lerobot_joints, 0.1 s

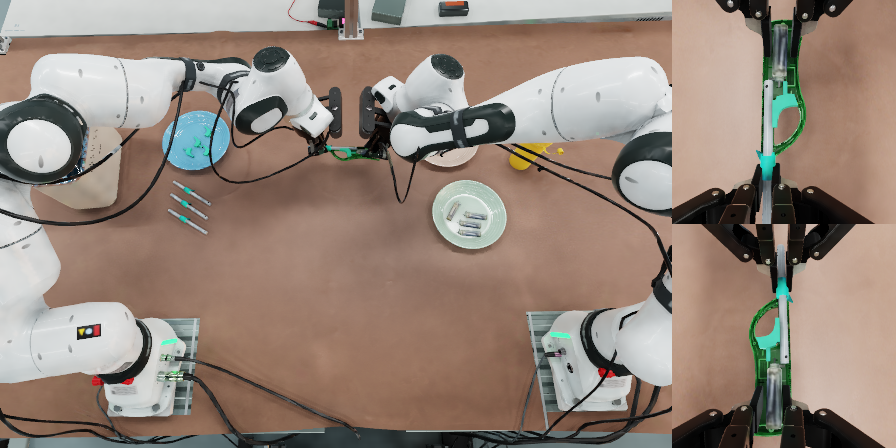R joints 23 35 19 -109 13 156 -61, 498 -36 92, 2 38 -93, 100 -5 1, 22. L joints 10 47 -50 -107 38 141 32, 511 90 87, 0 -24 -97, -100 1 0, 12. Camera -40 44 1050, 33 1 -95, -2 -100 -2
{"right_j1.pos": 23.5, "right_j2.pos": 34.6, "right_j3.pos": 19.3, "right_j4.pos": -109.0, "right_j5.pos": 12.6, "right_j6.pos": 156.4, "right_j7.pos": -60.6, "right_grip.pos": 24, "left_j1.pos": 9.5, "left_j2.pos": 47.1, "left_j3.pos": -50.3, "left_j4.pos": -106.5, "left_j5.pos": 37.7, "left_j6.pos": 141.4, "left_j7.pos": 31.9, "left_grip.pos": 13}

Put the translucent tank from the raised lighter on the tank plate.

{"right_j1.pos": 23.4, "right_j2.pos": 34.3, "right_j3.pos": 19.4, "right_j4.pos": -109.3, "right_j5.pos": 12.7, "right_j6.pos": 156.3, "right_j7.pos": -60.7, "right_grip.pos": 25, "left_j1.pos": 9.5, "left_j2.pos": 47.1, "left_j3.pos": -50.3, "left_j4.pos": -106.5, "left_j5.pos": 37.7, "left_j6.pos": 141.4, "left_j7.pos": 31.9, "left_grip.pos": 0}
